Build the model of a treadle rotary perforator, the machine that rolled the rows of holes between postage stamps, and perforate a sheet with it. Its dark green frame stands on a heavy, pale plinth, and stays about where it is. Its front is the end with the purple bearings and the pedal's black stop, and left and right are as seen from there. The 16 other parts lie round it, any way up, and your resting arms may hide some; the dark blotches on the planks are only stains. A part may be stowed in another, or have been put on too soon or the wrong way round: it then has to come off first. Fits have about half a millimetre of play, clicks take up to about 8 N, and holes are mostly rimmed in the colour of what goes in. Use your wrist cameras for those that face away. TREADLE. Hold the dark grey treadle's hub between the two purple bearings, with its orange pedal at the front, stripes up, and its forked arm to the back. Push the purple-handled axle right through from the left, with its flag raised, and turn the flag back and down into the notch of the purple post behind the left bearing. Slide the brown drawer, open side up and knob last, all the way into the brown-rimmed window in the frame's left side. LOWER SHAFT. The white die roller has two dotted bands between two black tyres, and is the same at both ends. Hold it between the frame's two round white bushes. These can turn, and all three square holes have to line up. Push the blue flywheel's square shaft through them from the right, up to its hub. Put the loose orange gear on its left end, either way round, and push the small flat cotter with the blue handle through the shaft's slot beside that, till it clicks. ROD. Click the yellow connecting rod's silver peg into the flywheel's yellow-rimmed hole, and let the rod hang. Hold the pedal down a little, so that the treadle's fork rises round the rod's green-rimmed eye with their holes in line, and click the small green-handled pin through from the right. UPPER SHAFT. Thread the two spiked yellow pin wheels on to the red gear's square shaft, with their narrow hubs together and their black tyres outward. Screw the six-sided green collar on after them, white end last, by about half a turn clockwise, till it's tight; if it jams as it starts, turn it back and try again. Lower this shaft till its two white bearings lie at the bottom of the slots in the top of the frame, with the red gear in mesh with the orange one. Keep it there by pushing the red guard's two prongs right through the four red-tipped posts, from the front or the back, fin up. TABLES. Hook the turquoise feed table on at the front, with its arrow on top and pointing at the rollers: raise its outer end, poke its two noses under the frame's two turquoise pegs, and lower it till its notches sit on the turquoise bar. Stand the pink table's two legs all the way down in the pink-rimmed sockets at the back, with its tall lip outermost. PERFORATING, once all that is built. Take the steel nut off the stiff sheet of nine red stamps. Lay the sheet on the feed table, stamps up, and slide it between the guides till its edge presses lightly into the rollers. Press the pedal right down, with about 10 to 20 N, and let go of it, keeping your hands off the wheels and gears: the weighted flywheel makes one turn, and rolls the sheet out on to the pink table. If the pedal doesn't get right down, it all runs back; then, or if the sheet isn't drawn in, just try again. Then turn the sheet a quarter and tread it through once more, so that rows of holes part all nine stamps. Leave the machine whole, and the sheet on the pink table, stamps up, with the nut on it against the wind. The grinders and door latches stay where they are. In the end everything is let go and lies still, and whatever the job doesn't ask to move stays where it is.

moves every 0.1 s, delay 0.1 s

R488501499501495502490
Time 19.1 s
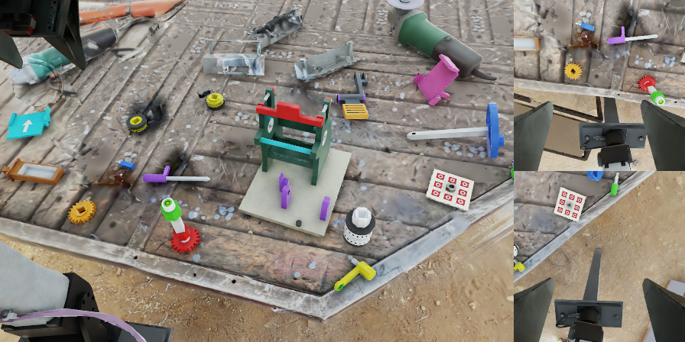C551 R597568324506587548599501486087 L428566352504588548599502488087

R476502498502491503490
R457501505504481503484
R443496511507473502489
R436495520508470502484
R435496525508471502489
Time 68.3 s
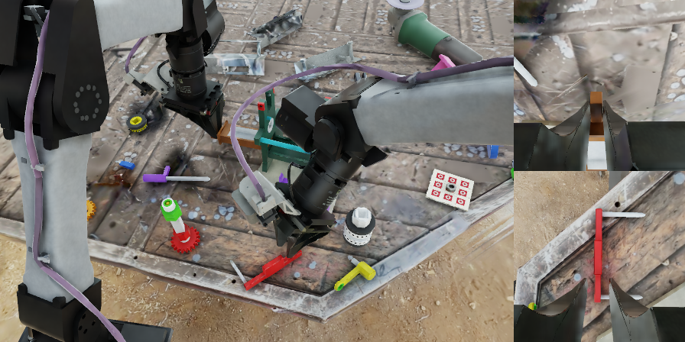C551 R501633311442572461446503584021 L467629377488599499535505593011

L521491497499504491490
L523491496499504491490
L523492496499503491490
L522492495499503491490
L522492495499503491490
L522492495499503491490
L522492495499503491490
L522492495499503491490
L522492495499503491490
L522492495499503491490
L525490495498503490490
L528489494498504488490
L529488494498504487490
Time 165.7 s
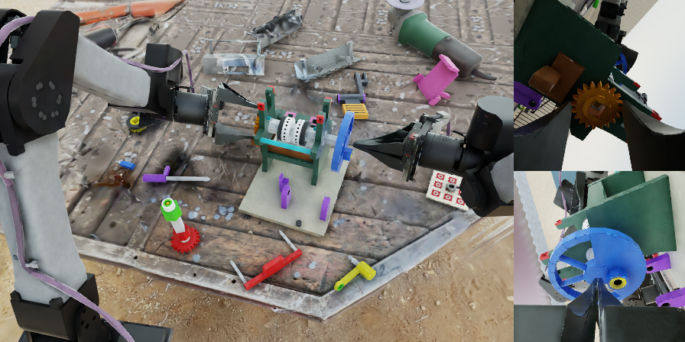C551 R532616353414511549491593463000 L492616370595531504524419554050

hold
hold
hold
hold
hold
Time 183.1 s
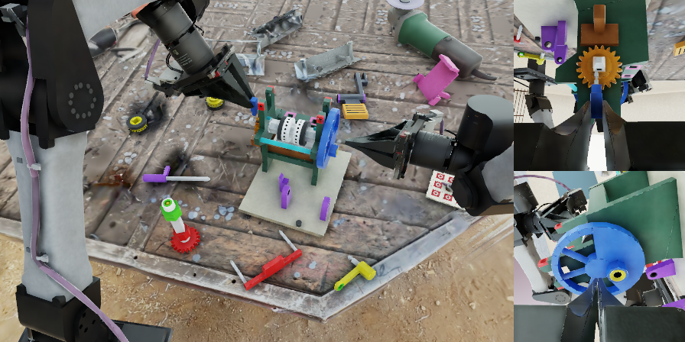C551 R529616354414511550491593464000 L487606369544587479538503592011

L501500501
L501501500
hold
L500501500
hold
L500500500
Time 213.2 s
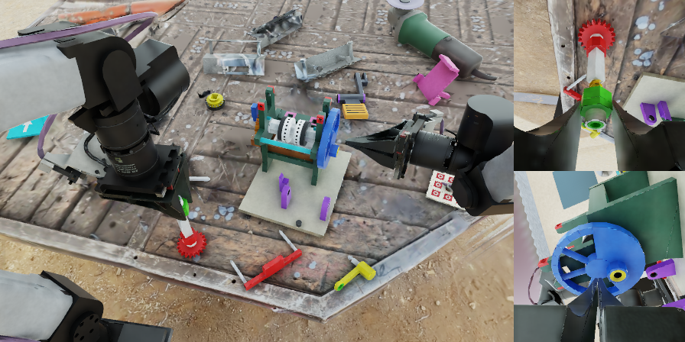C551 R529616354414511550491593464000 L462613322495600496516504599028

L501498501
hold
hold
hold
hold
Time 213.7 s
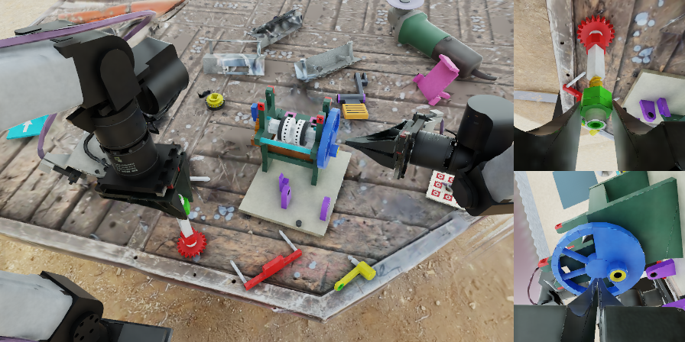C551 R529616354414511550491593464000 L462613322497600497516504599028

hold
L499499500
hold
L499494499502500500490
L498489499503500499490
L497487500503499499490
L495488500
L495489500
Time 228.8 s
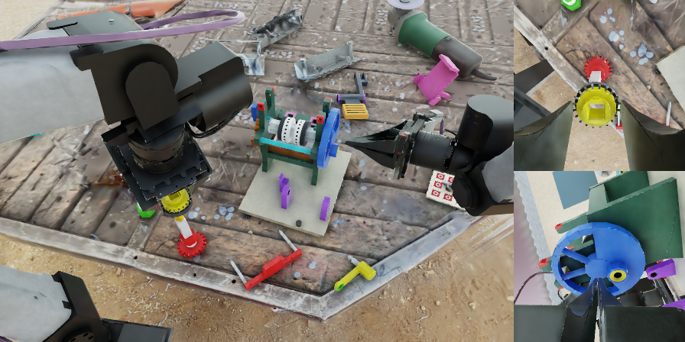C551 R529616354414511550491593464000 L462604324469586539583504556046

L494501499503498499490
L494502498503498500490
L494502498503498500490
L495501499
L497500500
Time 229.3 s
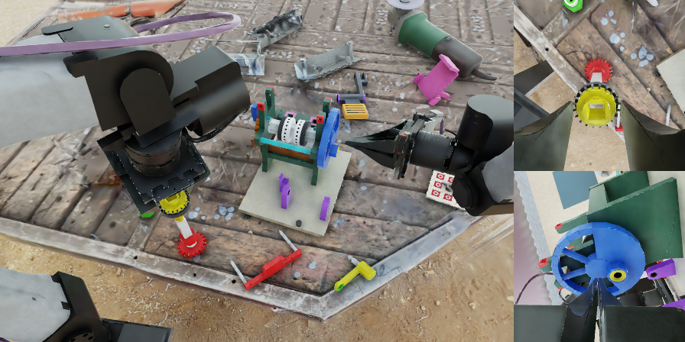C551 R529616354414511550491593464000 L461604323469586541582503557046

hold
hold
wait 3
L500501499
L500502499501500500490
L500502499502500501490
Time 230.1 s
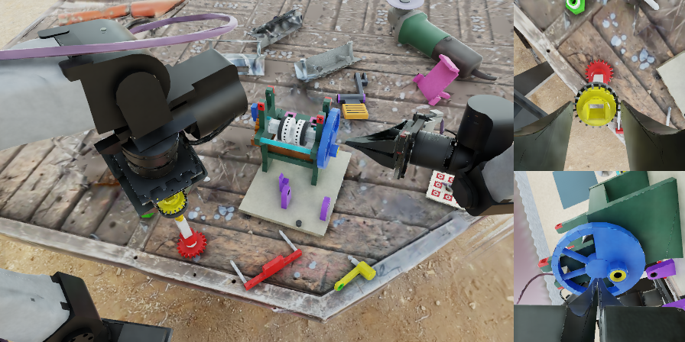C551 R529616354414511550491593464000 L461605323468585542582502558046

L500502500503499501490
hold
L499501501
L500501501
hold
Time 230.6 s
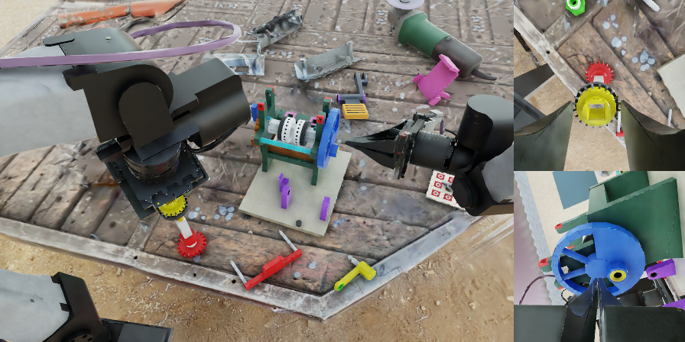C551 R529616354414511550491593464000 L461605323467584544581502558046

L500501501
L500502501
hold
hold
L500501500
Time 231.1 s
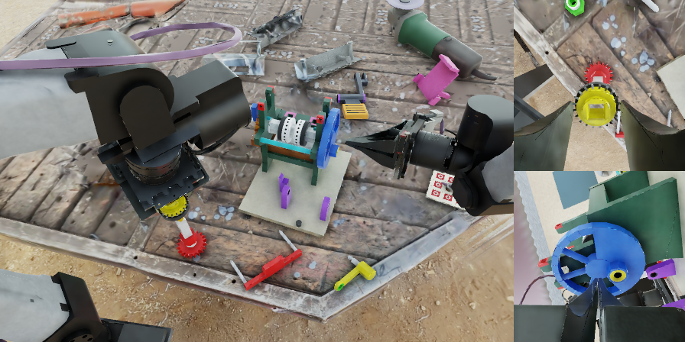C551 R529616354414511550491593464000 L461606323467584544581501558046

L500502500
L500503500
L500504500
L500506500
L500508500
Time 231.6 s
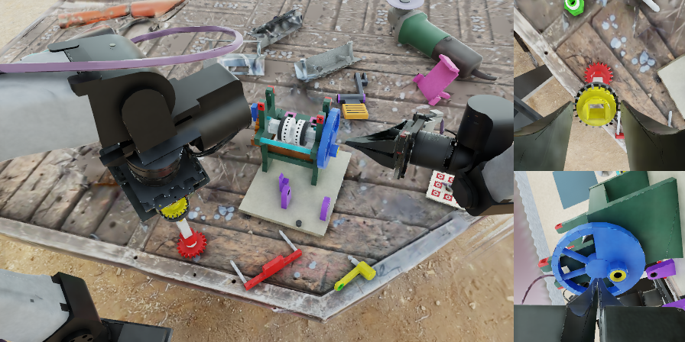C551 R529616354414511550491593464000 L461607323467584544581501558046

L500507500
L499506500
L500506500
L499505500
L499503500
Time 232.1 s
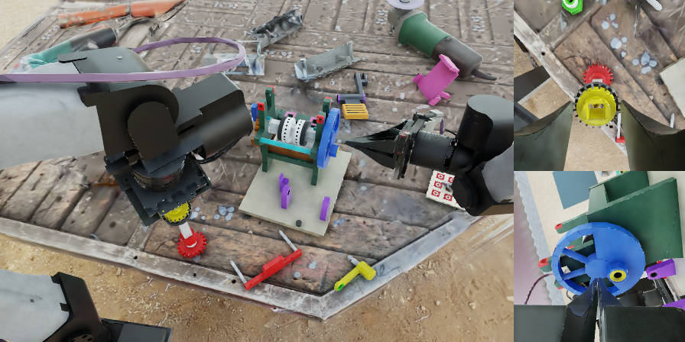C551 R529616354414511550491593464000 L461610323467584544581501558046

L500502500
hold
L500502500
L500502500
L500502500
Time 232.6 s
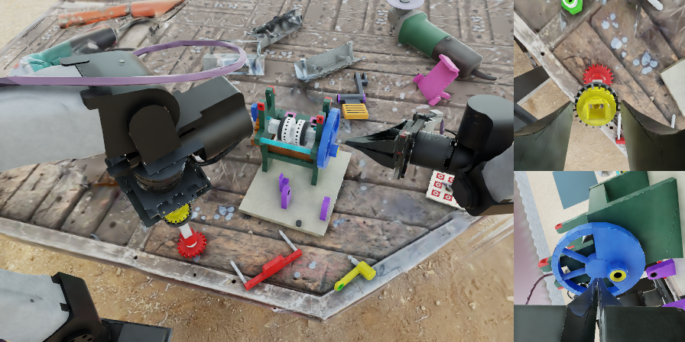C551 R529616354414511550491593464000 L461611323467584544581501558046

L500502500
L500502499
L499502500
L500502500
hold
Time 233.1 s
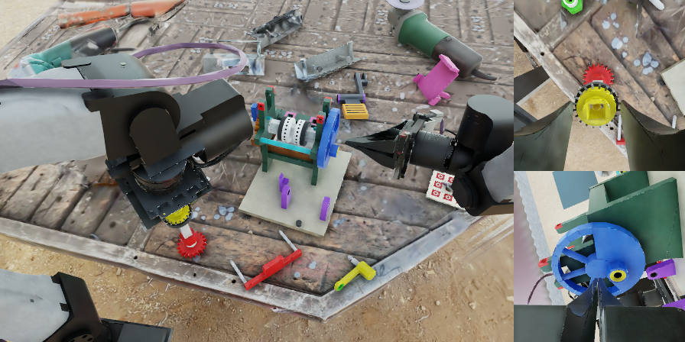C551 R529616354414511550491593464000 L461611323467584544581501558046

L500502500
L500502500
L500504499
L500505499
L500507499
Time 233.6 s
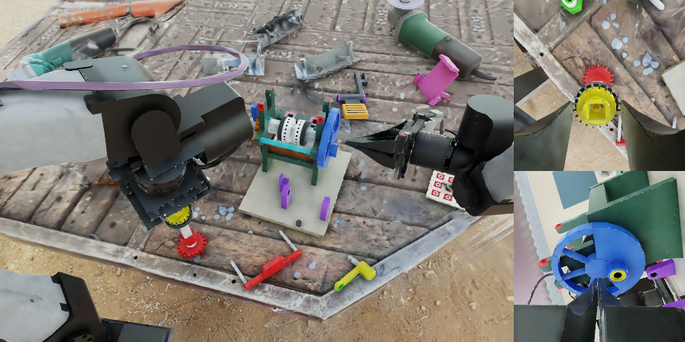C551 R529616354414511550491593464000 L461612323467583544581501558046

L500507500
L500508500
L500508499
L500509499
L500510499
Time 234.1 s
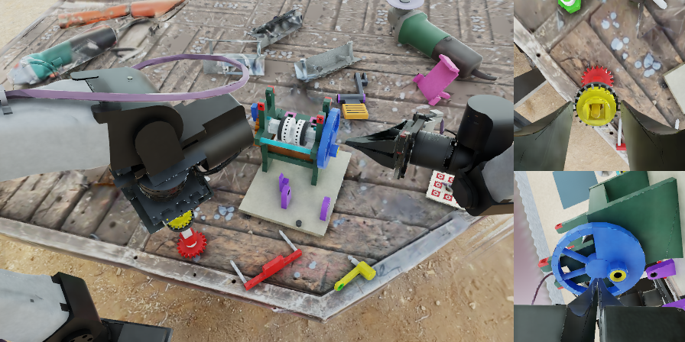C551 R529616354414511550491593464000 L461615323467583545581500559046

L500510499
L500510499
L500510499
L500508499
L500509499
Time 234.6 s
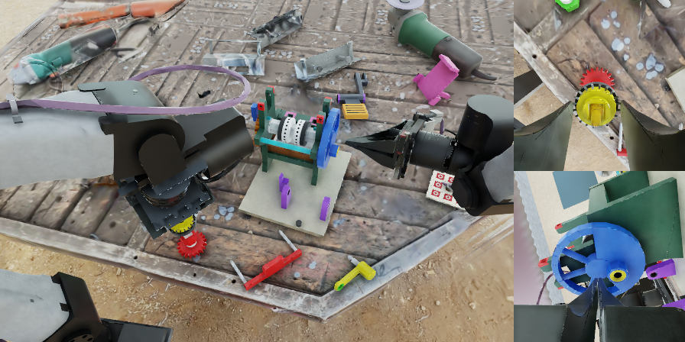C551 R529616354414511550491593464000 L461618323468583545581500559046

L500510499
L500512499
L500512499
L500512499
L500500500500500500490
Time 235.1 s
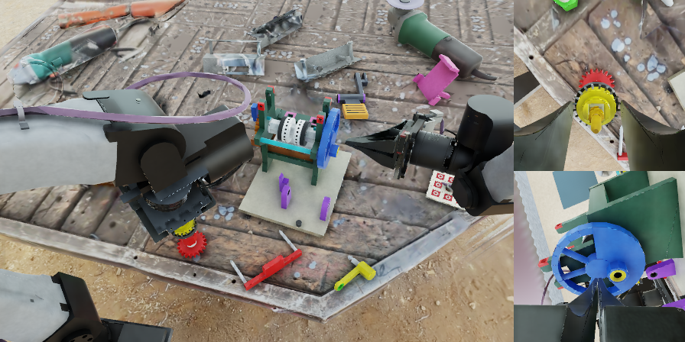C551 R529616354414511550491593464000 L461620323468583545581499559046

L500500500
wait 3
L500501500499500501490
L500503500
L501504500498500501490
L500507499
L501510499
L501512499
L500500500500500500490
hold
hold
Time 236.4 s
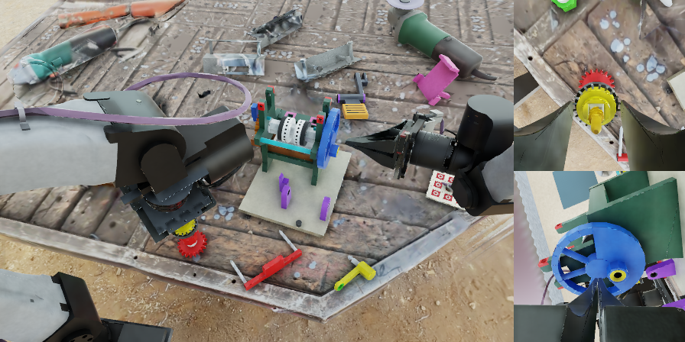C551 R529616354414511550491593464000 L461620323468583546581499558046

hold
hold
L500500499499500500490
L500501499498500501490
L500502499
L501505499
L501508499
L501511498497500501490
L501514498497500502490
L500500500500500500490
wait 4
L501500500
L501499499499500501490
L501499499498500501490
L501501499
L502503500
L502506500
L501508499
L501511498497501501490
L501514498497501501490
L501516498497501502490
L500500500500500500490
L500500500
hold
hold
L500500500500500500516
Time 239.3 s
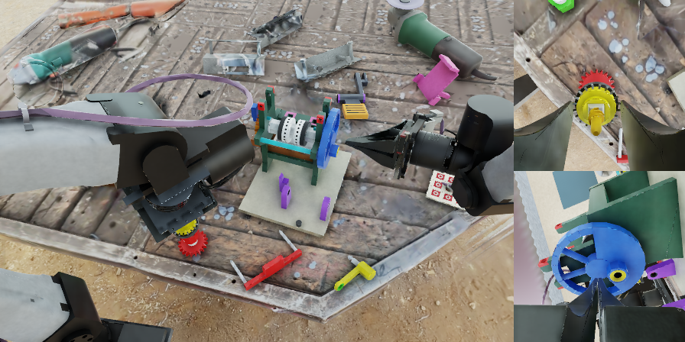C551 R529616354414511550491593464000 L461621324469583546582499557046

L500500500500500500516
L503488502502500497514
L506475504503500495500
L504464506503500496500
L502457507503501496500
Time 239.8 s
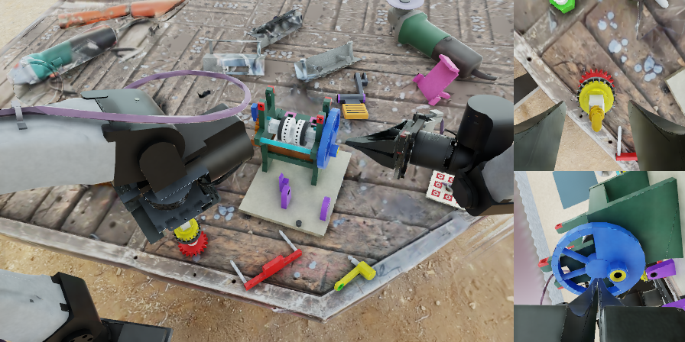C551 R529616354414511550491593464000 L461618324469583547582498558061

L496466513499502499505
L491475518495504501505
L485490525490509502508
L481502527486513503505
L478505534485518502507
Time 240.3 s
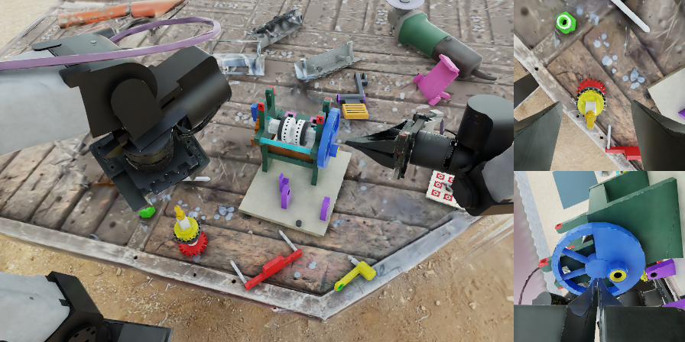C551 R529616354414511550491593464000 L457609332470585544580497560069

L478502538486522500500
L477500544488526498507
L476500547489528497500
L475504551492531497500
L474507553494532496500
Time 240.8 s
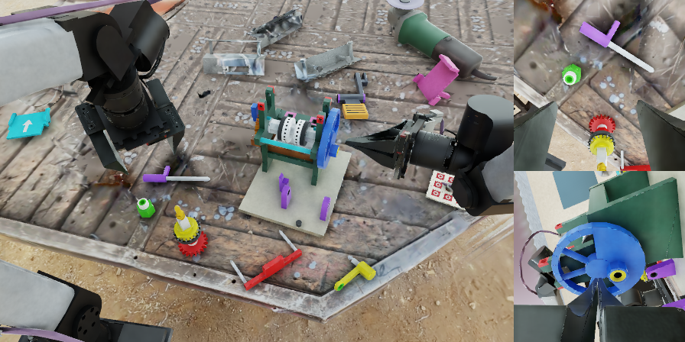C551 R529616354414511550491593464000 L445612350478591535587503548078

L473511555498533497500
L473513558501533497500
L473516559504534498500
L472519560507534499500
L474521557509532502500
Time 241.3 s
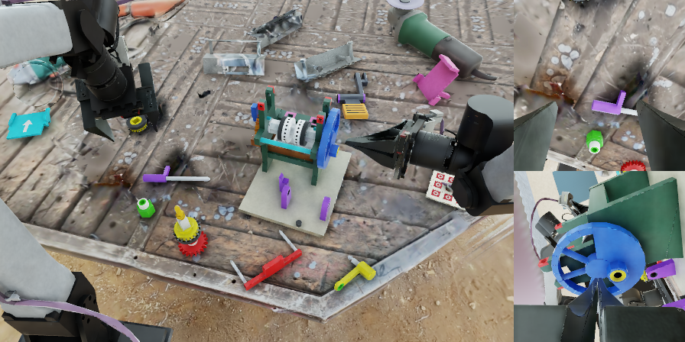C551 R529616354414511550491593464000 L431620374492591540598499521078

L475521554510530503500
L484518542508525503500
L490515533506519503500
L497509522504514501500
L500504516503510500500
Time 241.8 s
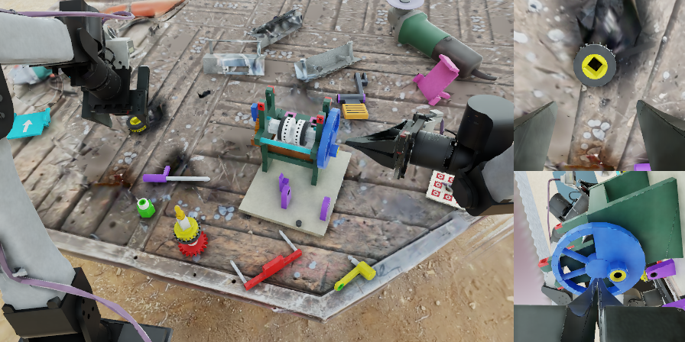C551 R529616354414511550491593464000 L423630390500587549600502495078

L500499512503507500500
L499496511503505499500
L499496510503504499500
L499496509502504499500
L499496509502503499500
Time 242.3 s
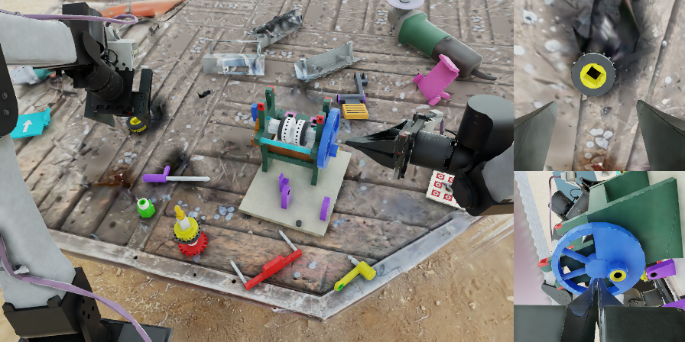C551 R529616354414511550491593464000 L423631392502587550600503491078

L499497506502503499500
L500500503
hold
hold
hold
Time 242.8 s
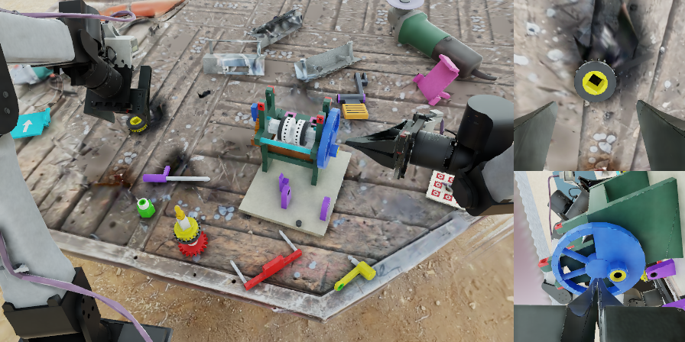C551 R529616354414511550491593464000 L423631393505586551599502488078

hold
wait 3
L501502502500499502500
L503504503499499503500
L503511506499498503500
L503516508498496502500
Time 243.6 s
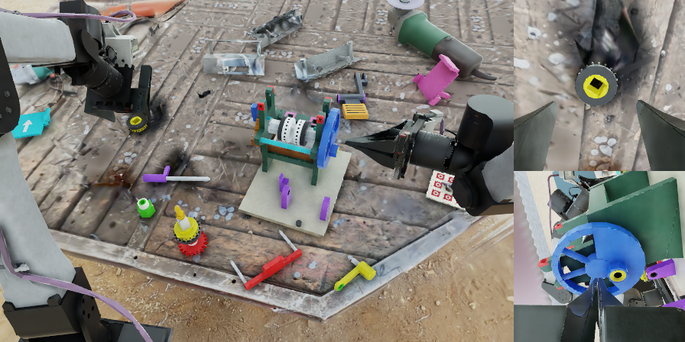C551 R529616354414511550491593464000 L422631395504585552599503488078

L503518508498497502500
L505517507498497501500
L505511505
L505506504
L503502502500499500500
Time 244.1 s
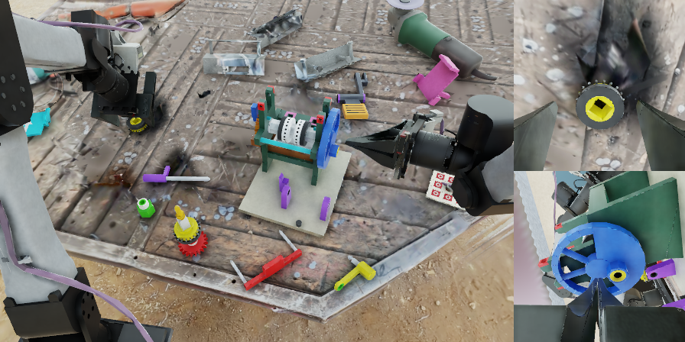C551 R529616354414511550491593464000 L422638398502586551599503490078

L502501501500500499500
hold
L503501499
L503501499
L504501499
L503501499
L503501499
L503501499
L503501499
L503501499
L502501499
L501501499
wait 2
L501501499500500500460
L500501499500500500460
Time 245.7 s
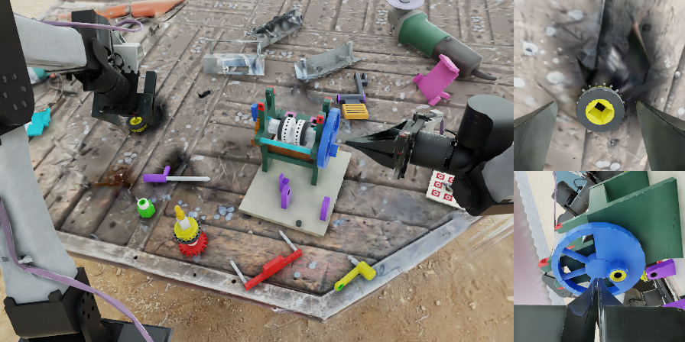C551 R529616354414511550491593464000 L422638398502586551599503490070

L500501499500500500460
L500501499500500500460
L500501499500500500460
L500501499500500500460
L500490499501500500490
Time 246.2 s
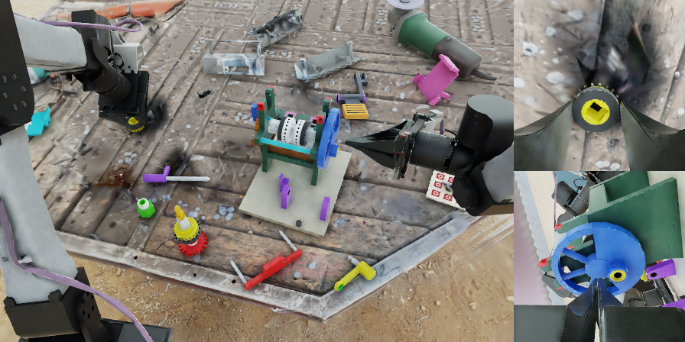C551 R529616354414511550491593464000 L422638398502586551599503490046

L501478499503500500490
L506468497502503500490
L512458495502505501490
L516446490504512502490
L519436485506519503490
L522439470504528503490
L524448458501534504490
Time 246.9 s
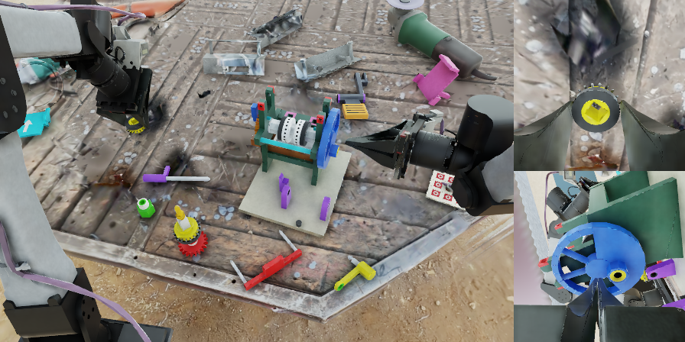C551 R529616354414511550491593464000 L427629389508590543598501480046

L527454453501538503490
L528459451501541503490
L525462457502541502490
L522463463503540501490
L524466461504541500490
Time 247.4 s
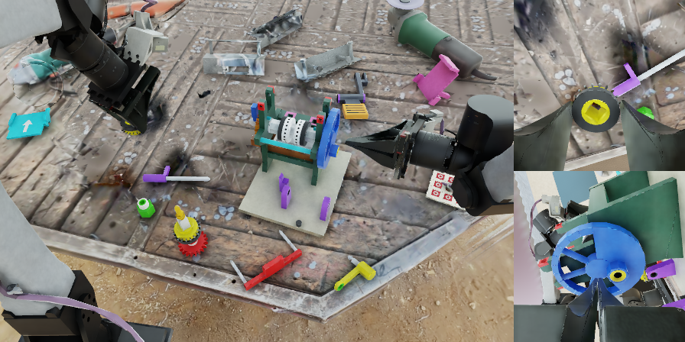C551 R529616354414511550491593464000 L437613369523593529580499440046

L527465460506542498490
L531466457508543496490
L532470454507543495490
L532480449506543495490
L532488447505543494490
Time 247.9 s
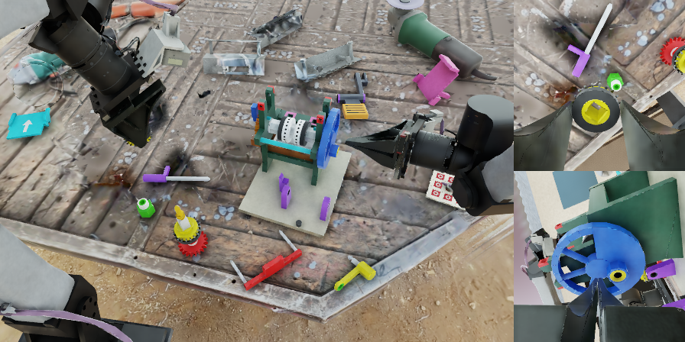C551 R529616354414511550491593464000 L447603351536592513541496409046

L532493445504543492490
L532495445504542491490
L531499446504540490490
L529501448504538489490
L523504460504530490490
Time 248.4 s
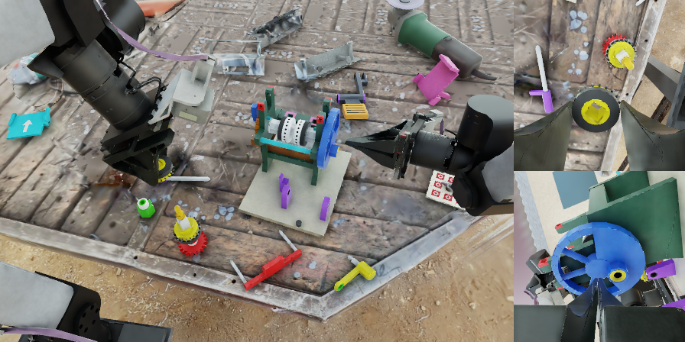C551 R529616354414511550491593464000 L459602329545589492490496401046

L518506473504523491490
L510506484503514493490
L506505491503508495490
L504502493503505496490
L503499493502504497490
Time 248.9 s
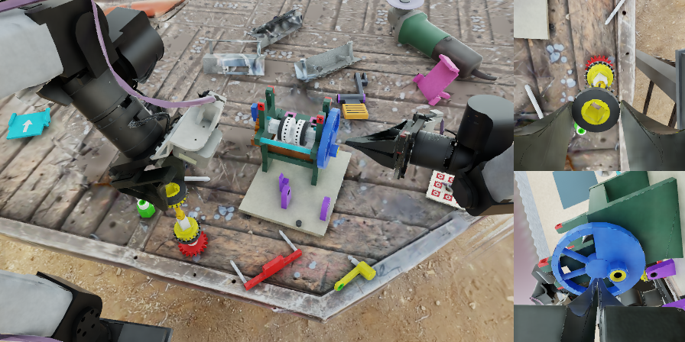C551 R529616354414511550491593464000 L464605321547587483469499405046

L502498493501503497490
L502498494501503497490
L502498494501503497490
L502498494501503497490
L501498495501502498490
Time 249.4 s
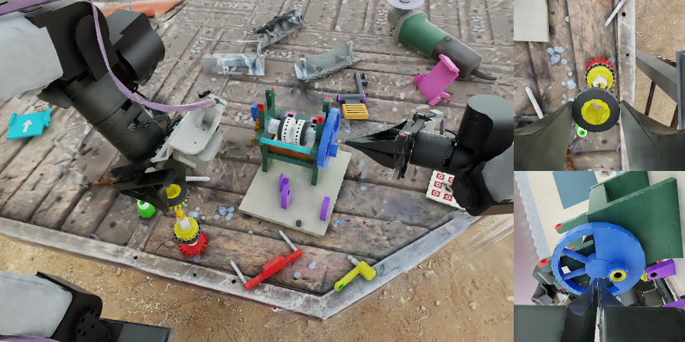C551 R529616354414511550491593464000 L464605321548586483467500405046

L501499496
L500500498
hold
hold
hold
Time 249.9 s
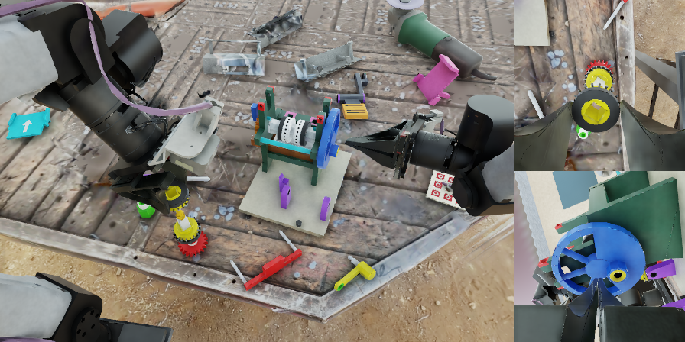C551 R529616354414511550491593464000 L465604320549585483466501406046

L499501500501500500490
L499502499
L499502499503500500490
L499502501504500500490
L499502501503500501490
L498502502
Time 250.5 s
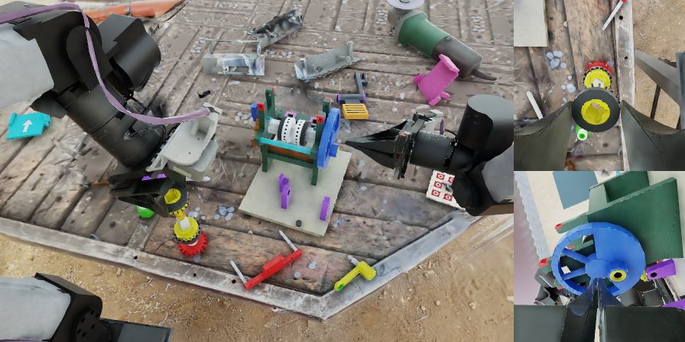C551 R529616354414511550491593464000 L464605319550585485465503406046

L498502502
L498502503
L498503503
L498503503
L498503503
L498502503
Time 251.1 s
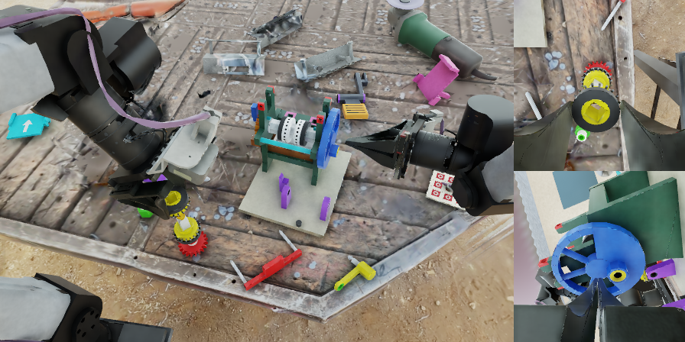C551 R529616354414511550491593464000 L464606319550585484465503406046

L499502503
L498502503
L498503503
L498504502
L499506502
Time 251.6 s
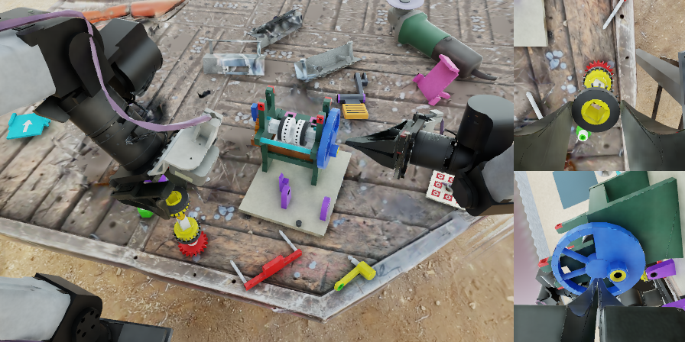C551 R529616354414511550491593464000 L464607319549586485465504406046

L499508501
L499507501
L499506500
L499506501
L499506501
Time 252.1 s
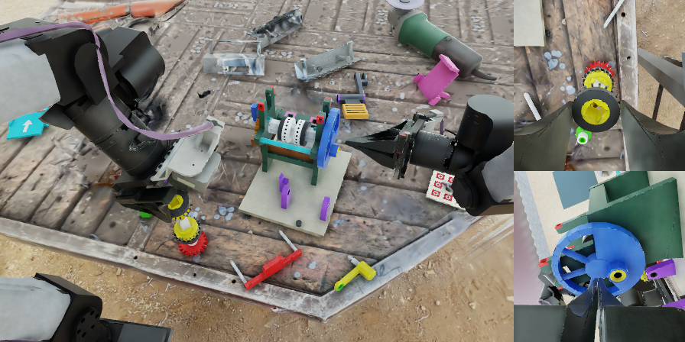C551 R529616354414511550491593464000 L464609319549586485465504406046

L499504501
L500502501
L500502501
L499502501
L499502500
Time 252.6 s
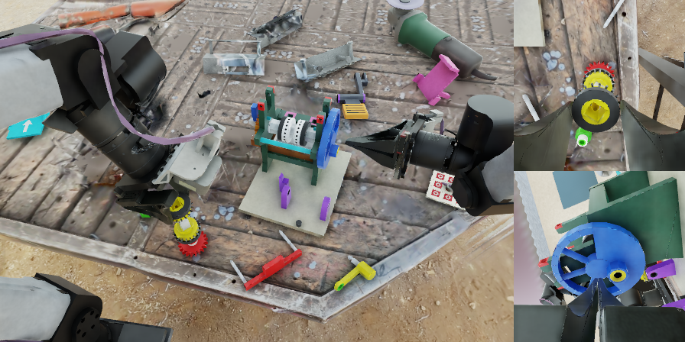C551 R529616354414511550491593464000 L464611319549586485465504406046

L500502501
L500502501
hold
L499502500
L499502500
